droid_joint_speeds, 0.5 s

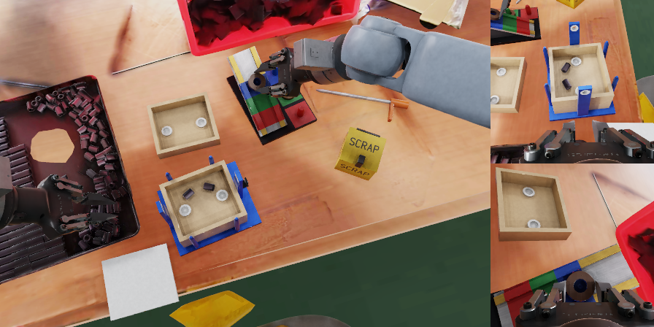R joints 18 51 -66 77 37 -20 -27, 656 -72 82, 43 48 -77, 90 -22 37, 36. L joints 107 28 -55 -94 -57 0 57, 435 250 167, 2 -57 -82, -100 -3 0, 22. Camera 210 80 837, 34 -9 -94, -27 -96 0

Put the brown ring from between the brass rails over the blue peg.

[0.16, 0.29, 0.05, -0.75, 0.35, -0.49, -0.55, 1.00, 0.14, 0.40, -0.28, -0.63, -0.39, 0.86, -0.84, 0.77]
